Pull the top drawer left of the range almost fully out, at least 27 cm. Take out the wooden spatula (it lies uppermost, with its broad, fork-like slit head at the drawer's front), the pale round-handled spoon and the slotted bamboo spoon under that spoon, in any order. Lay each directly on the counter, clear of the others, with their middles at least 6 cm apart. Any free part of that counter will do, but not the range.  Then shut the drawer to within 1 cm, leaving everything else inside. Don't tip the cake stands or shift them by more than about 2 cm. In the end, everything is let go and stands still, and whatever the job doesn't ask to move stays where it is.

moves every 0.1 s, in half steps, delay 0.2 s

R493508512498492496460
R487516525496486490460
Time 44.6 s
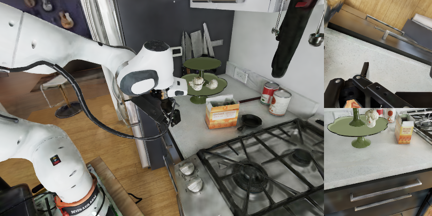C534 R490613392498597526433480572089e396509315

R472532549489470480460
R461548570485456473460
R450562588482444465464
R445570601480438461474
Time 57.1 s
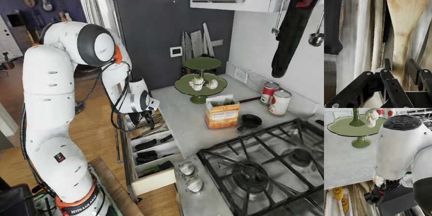C534 R463671451507599510458493591029e437521373

R498500496500500500481
R498478496500500502482
R498456496498500502482
R498438496489500515490
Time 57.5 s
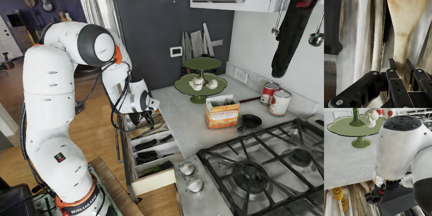C534 R463672451507599511458493591019e437521372

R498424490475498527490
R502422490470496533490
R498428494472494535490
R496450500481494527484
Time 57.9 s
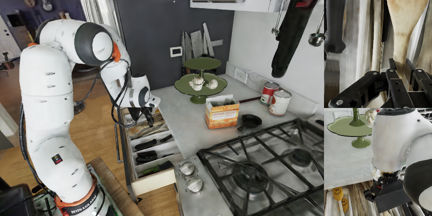C534 R463665451499600502461497592016e437520370

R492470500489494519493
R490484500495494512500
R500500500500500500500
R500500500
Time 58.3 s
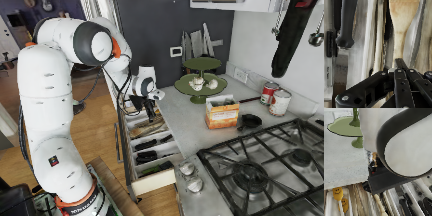C534 R464660450492600495460501592001e437519368

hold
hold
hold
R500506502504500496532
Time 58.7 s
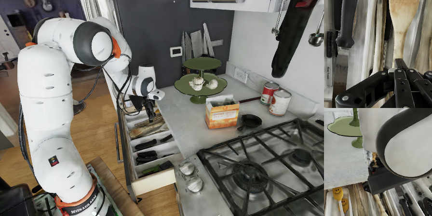C534 R464660451492600495461501592001e437519368

R498514504510502492532
R496526506515504485528
R494534506519504481519
R492532504519504481511
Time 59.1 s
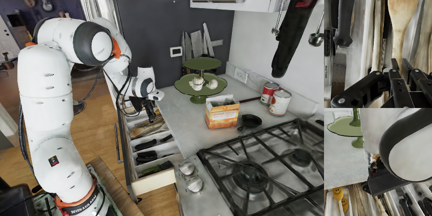C534 R465661452496600500461499592022e437519368

R492528504517504483500
R494528502510504490500
R498530500506502494500
R500532500
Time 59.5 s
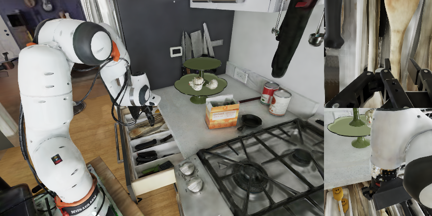C534 R464667452506599509463494593033e437520370

R504534500
R502524500
R502516500
R502506504
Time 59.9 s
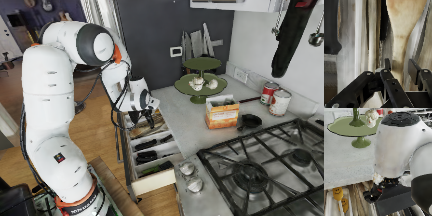C534 R463671452507599510463493593033e437521373

R502502504
R504500504
R504500504
R504502504
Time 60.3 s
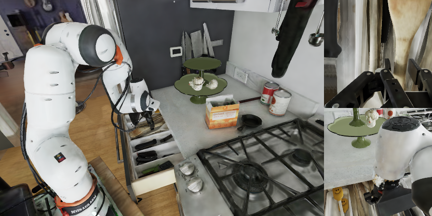C534 R463672452507599510463493593033e438522373

R502502504
R502502504500500500468
R502500504500500500468
R502500504500500500471
R502500504500500500481
R502484504500500500482
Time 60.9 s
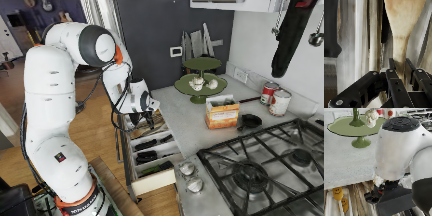C534 R463672452507599510463493593019e438522374

R502468504500500500482
R500454500492500508490
R498440496487500515490
R498432490479498525490
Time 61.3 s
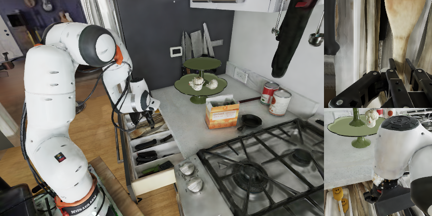C534 R464671453506599511464492593019e438522373

R499428488475496529490
R497436486477494529490
R493446488479494529490
R489464488487494521490
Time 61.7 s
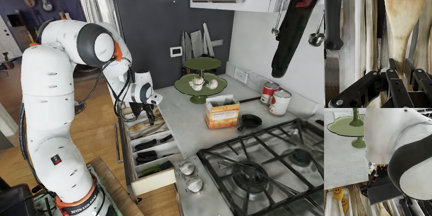C534 R465663453496600500465498594019e438520370

R488476491493494516490
R486486491497494512490
R486492491496496510490
R488492491496496510490
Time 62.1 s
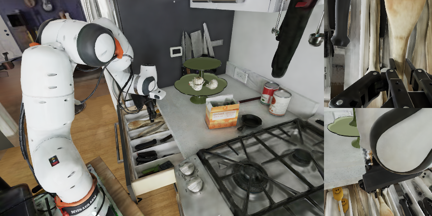C534 R465660453490599496465500594019e439520369

R488492493498496508490
R492492494498496508490
R496494496
R498496496
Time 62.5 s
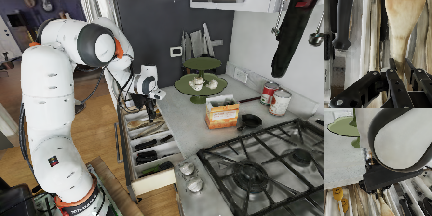C534 R463659452487599495463500593019e439520369

R500498498
hold
hold
hold
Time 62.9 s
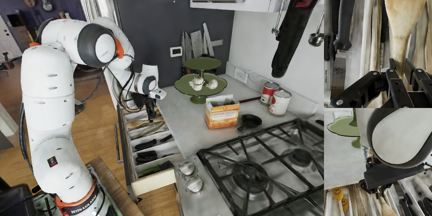C534 R463659452486599494463500593019e439520369

R480496493500494498490
R461494486500486500490
R420490468500470500490
R390486449500456500490
R379462436500442494490
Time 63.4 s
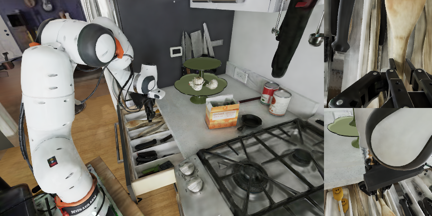C534 R459659452485599494457499590019e437519368

R383440427501432488490
R427412435503428476490
R467390441506426466490
R512378451508426460490
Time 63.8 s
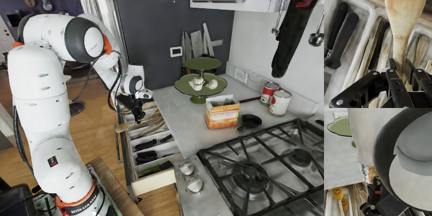C534 R440654446488599489430499572019e428514363

R540376454510424455490
R574394457508436462490
R598414457509448470490
R634448458507460482490
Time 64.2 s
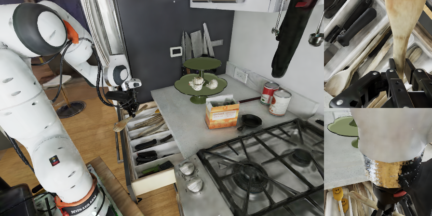C534 R442637443507600493410509542019e413508352

R662474462506466490490
R681492468506470494490
R689504477506472496490
R688508487506472496490
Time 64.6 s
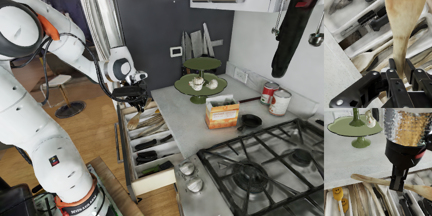C534 R463630437513599497404513525019e410507346

R686510497506472498490
R686510503506472498490
R690510505506472498490
R690514505506472498490
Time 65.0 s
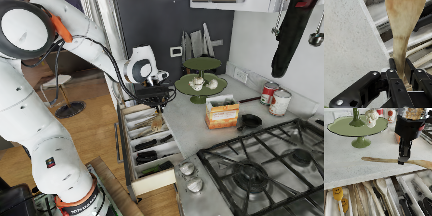C534 R489630431512599500402512513019e419508348

R690518505506474500490
R651548511506480500490
R609576515506484500490
R561582521506490498490
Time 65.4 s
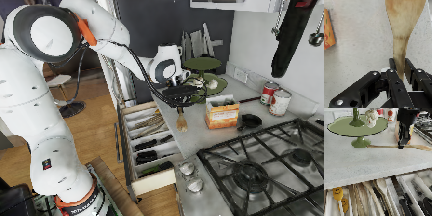C534 R515631428511599503401511501019e432511353

R533572524506494498490
R519546521504496496490
R517524517504498494490
R517508515504498494490
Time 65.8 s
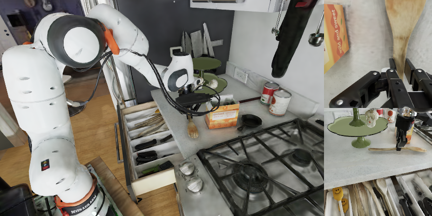C534 R521642429508600504400508498019e441516357

R517504513504498492490
R517504513504498492490
R515506511504498492490
R515506511502498494490
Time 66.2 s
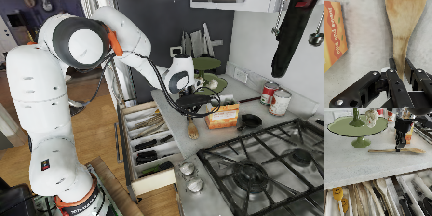C534 R521643430508600504400508498019e442516357

R515506511502498494490
R512506509502498494490
R508506506
R504504504
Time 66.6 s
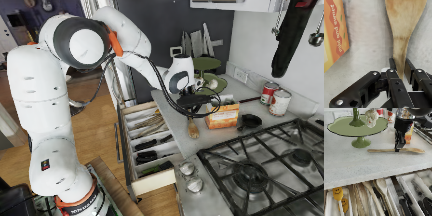C534 R523643431510599506401510497019e442517357

hold
R500504498
R500504498
R498504498
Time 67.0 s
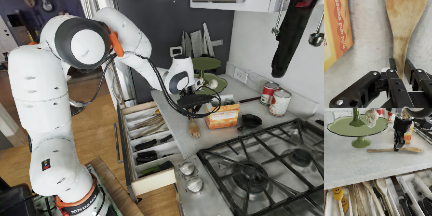C534 R523643431512599506401512496019e443517358

R498504498
R498504498
R498504498
R498504498
R498504498
R498504498
R498504498500500502516
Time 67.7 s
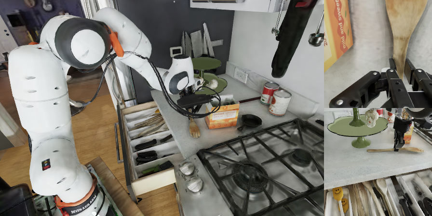C534 R523643431512599506401512497019e443517358

R498502498500500502516
R498482498500500502516
R498454500500500500508
R500500500
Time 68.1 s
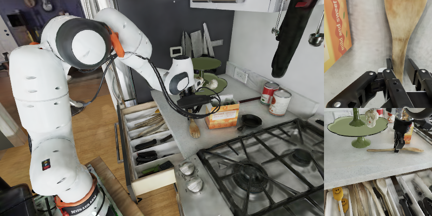C534 R523644431511599506401511497035e443517358

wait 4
R498478500
R498456500
R462438504500516500487
R428418507500530502487
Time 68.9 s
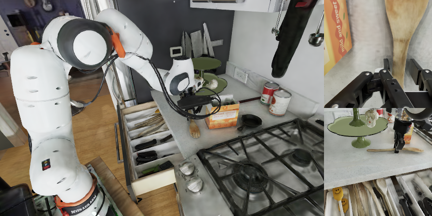C534 R524644431511599506401511498035e442517358

R374426512500550504491
R332440510498564504500
R304458503498574504500
R296470497498578504500
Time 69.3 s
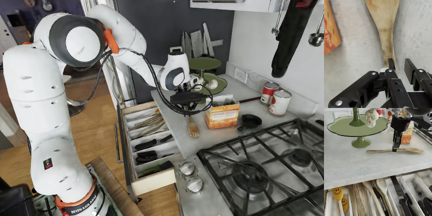C534 R513639436510599504402509520023e436514357

R301476491496578502500
R309480489496578502500
R337500490500580500500
R365518492502580498500
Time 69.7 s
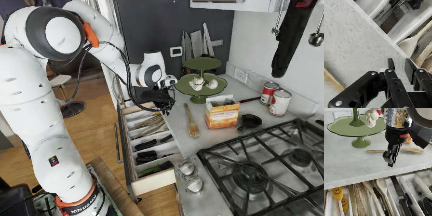C534 R482639440507600500418506557023e426511355

R418554496510580494500
R464582504519578487500
R496612506519564487500
R506634508518548491500
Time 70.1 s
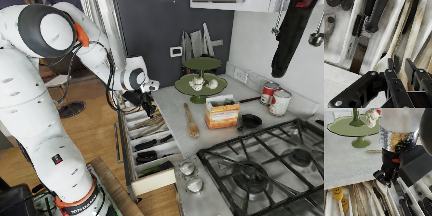C534 R466646442510600500449505586023e424511357

R508620510510530496500
R508598510506516500500
R509552514504506500500
R511514520
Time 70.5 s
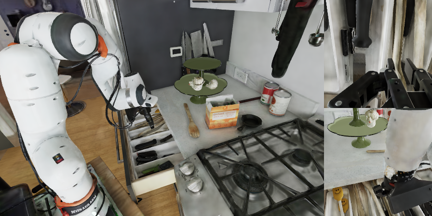C534 R466666441514599504467501594023e432515365

R513490519
R511480518
R511478514
R508480510
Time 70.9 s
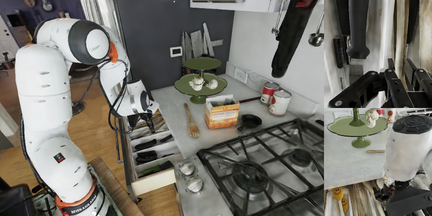C534 R466671442513599504468500595023e436519369

R508482506
R506484500
R504488496
R502490494
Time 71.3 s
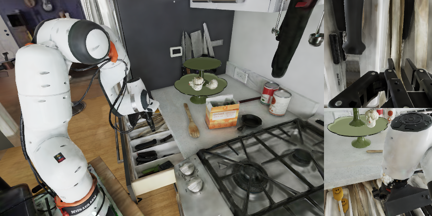C534 R467669444514599506468499595023e435519369

R500494492
R498498490
R496500490
R496502490
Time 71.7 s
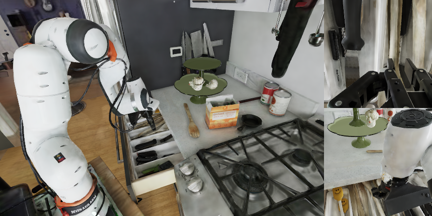C534 R468668444515599506468499595023e435518369

R498502492
R500500496
hold
hold
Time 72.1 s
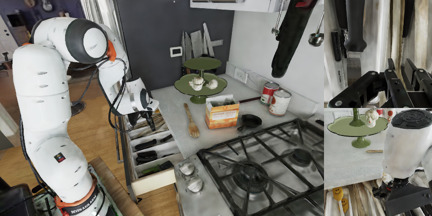C534 R467668443515599505468500595023e434518369

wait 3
R498508504
R496514508
R498524506
R498532506
R498542506
R498546508
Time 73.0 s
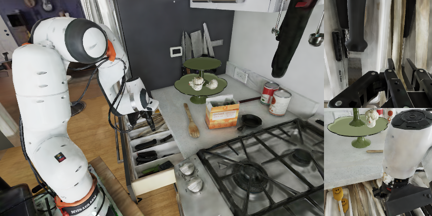C534 R467669443515599505467501594023e434518369

R499540512
R499532518
R501524522
R501520524
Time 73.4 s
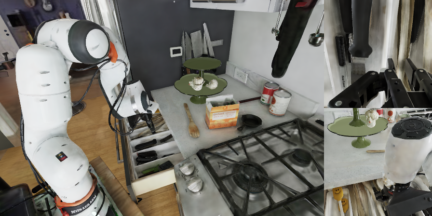C534 R467672440516599503468503595023e435519371

R501518526506500502493
R501520526506500502493
R501520520504500502495
R499522514
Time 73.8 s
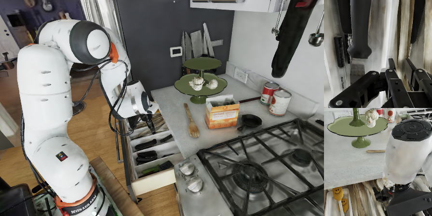C534 R467673442516599504467501595015e436520371

R498518510
R500514506
R502510504500500502485
R502506504500500502485
